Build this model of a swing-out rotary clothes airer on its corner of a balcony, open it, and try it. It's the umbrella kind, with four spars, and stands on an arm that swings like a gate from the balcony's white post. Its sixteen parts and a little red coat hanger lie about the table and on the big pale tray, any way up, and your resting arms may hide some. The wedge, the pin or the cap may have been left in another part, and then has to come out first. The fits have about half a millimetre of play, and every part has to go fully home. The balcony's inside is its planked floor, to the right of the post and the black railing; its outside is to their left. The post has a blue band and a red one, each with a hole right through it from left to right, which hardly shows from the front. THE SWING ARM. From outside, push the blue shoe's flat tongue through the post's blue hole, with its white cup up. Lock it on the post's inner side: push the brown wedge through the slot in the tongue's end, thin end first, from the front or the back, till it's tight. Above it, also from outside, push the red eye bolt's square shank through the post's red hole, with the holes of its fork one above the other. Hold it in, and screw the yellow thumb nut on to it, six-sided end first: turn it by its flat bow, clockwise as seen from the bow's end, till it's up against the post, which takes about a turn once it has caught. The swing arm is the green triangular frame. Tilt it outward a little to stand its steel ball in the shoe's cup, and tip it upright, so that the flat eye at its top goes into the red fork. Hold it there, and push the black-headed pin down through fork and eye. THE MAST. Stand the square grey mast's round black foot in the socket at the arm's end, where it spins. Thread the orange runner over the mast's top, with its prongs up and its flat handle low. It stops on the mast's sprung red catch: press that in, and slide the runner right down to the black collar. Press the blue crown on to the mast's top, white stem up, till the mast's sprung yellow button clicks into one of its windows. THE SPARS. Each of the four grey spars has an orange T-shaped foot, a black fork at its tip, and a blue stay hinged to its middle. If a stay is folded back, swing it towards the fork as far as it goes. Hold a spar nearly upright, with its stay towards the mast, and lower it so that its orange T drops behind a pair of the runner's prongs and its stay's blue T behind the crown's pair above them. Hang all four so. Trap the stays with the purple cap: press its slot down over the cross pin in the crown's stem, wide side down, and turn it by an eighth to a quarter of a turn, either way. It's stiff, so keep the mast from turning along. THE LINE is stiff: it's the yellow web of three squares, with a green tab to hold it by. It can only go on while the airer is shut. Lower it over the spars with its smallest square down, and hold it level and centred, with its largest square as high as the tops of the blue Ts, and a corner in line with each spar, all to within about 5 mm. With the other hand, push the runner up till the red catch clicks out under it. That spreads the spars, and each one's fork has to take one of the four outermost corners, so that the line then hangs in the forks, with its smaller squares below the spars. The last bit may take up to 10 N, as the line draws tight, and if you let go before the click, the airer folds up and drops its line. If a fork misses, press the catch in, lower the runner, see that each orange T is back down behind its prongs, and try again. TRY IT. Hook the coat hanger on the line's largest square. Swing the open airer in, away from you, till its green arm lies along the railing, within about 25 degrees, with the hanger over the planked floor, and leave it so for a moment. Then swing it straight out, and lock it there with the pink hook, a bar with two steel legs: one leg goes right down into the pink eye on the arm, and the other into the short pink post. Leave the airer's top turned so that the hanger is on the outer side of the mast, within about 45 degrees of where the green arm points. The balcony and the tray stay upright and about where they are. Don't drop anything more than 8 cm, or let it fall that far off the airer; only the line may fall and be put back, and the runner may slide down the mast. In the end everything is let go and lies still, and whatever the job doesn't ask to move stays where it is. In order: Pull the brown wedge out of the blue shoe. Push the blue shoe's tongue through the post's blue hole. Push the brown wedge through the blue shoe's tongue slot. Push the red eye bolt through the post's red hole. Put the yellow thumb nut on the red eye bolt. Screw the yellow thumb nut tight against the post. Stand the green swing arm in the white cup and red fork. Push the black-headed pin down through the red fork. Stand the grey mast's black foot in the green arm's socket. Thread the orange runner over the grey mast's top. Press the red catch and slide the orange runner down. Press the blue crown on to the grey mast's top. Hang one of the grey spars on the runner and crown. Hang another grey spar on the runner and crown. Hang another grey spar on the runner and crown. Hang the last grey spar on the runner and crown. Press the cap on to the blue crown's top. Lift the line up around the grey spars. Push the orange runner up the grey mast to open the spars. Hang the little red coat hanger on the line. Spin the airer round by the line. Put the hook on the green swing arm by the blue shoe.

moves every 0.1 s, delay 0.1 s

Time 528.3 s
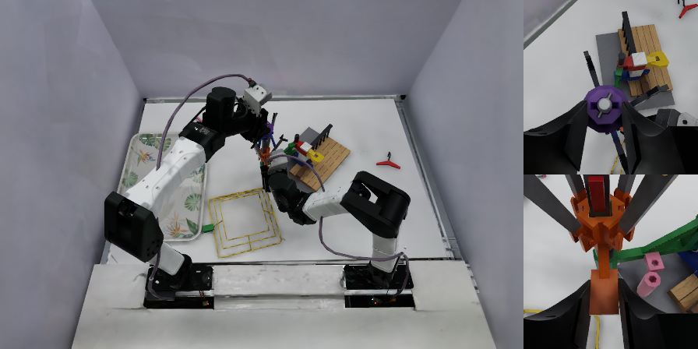C560 R506723385470526592595497532026 L505674395569540561566501425035

R500501500500501500526 L501499499499501500490
R503491489500500501524 L501499499499501500516
R506482478500499501500 L500500500499500500516
R509474465500497501500 L499489500501500499515
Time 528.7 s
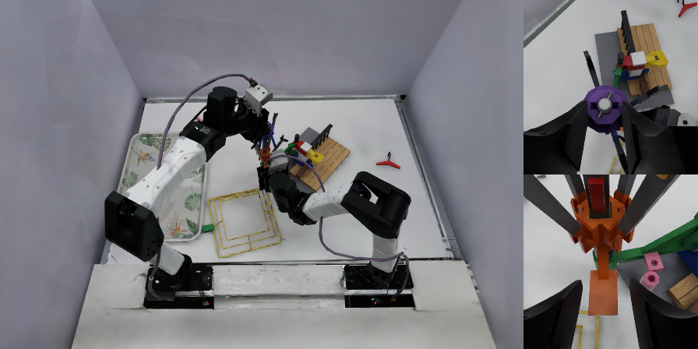C560 R507722384470525592595497532051 L506674395568542560565501424041

R511472459499497500500 L500476503503500498500
R506489469496492494500 L492468496503499497500
R500509481493487487500 L484462489505499497500
R496524491491483483493 L476453483507499495500
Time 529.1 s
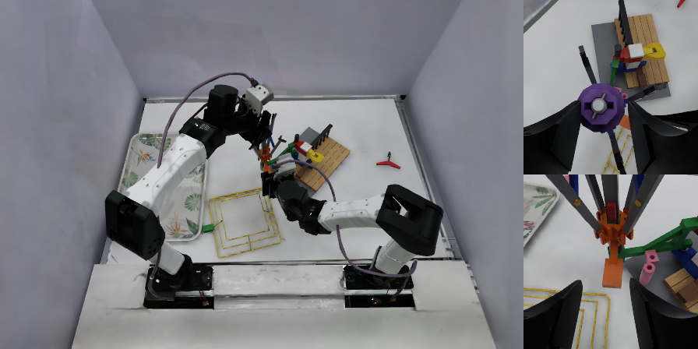C560 R508708374463520591593501538051 L505675393567547557565499424049

R493530492491480480493 L469445478508499494500
R493522493492481484495 L471440481511499492500
R490513492493479486500 L476445491508495488500
R487505490494476488500 L482451500505492484500
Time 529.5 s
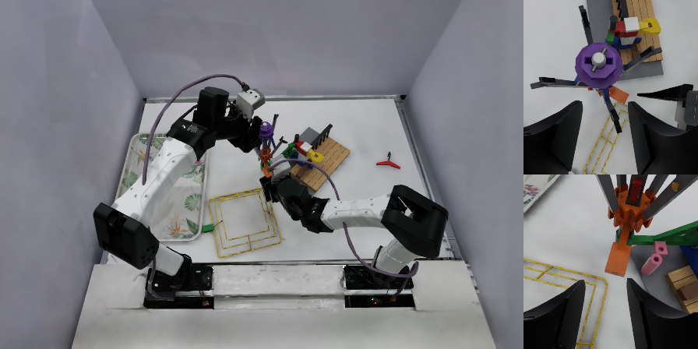C560 R507714371453532582585491552045 L497675385564555553567494426049

R486499488494473489492 L485460506500488481500
R485497486494472490492 L486465509497486479500
R486496483494470491491 L487465508497485478500
R487497480494469491500 L487464507497485477500
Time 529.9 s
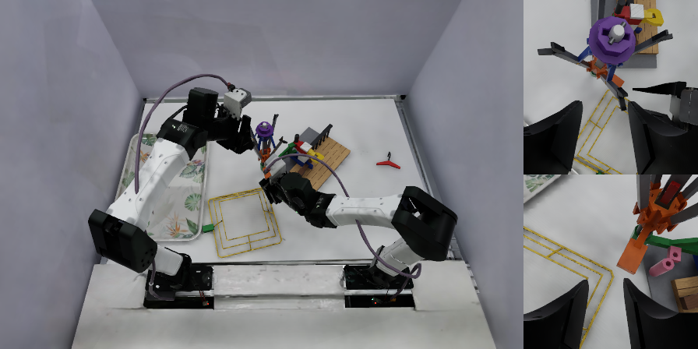C560 R505714368440540570571486569037 L491677383561560552574480436049

R489496477494469492493 L487462507497485477500
R490494475494469493495 L487460507498484477500
R490497472494468494493 L487459506499484478500
R489500469493468495500 L487461506499485478500
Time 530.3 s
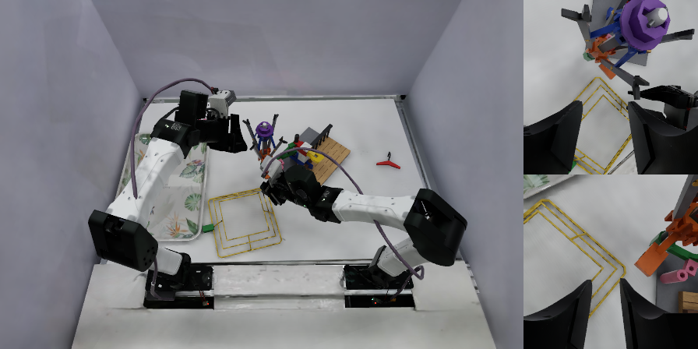C560 R504712362427546551550484585030 L485681381558564549581460457049

R486506464493467496500 L487461506499485479500
R482510460493467497500 L487462507499485479500
R478514458494468499500 L487463507500485480500
R475518457494469500500 L488464508501486480500
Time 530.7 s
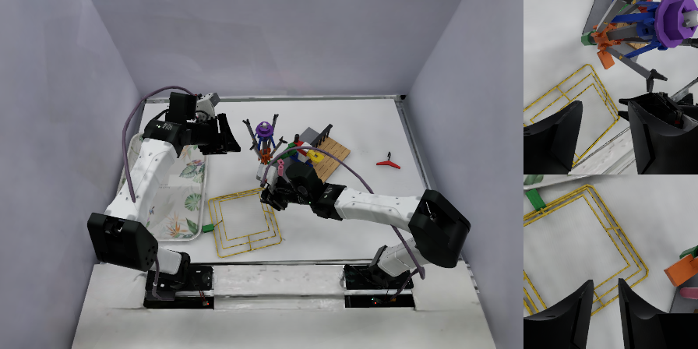C560 R501713353418551528524486596027 L480683379557568546581445480049

R477518464494475500500 L492462509505489483500
R477520464494477500500 L491462510505489484500
R479517466495478502500 L490464510504488484500
R479517465495478503500 L486467510502486483495
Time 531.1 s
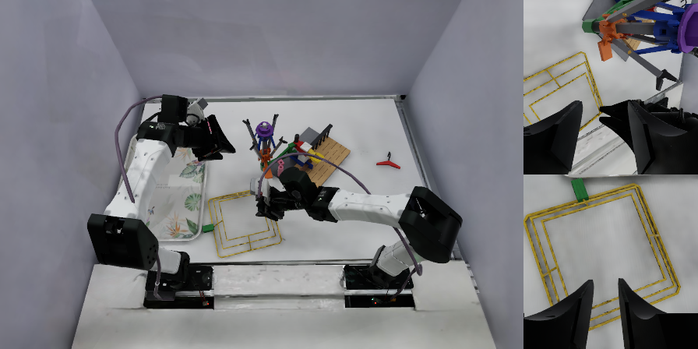C560 R497718344415553508503490599027 L476684377558570543577436501049

R480519464495478503500 L485470510500485483495
R484519466495480502500 L485472509500485483500
R487519467495481502500 L486472510500485483500
R491517471495484501500 L485474510499485483500
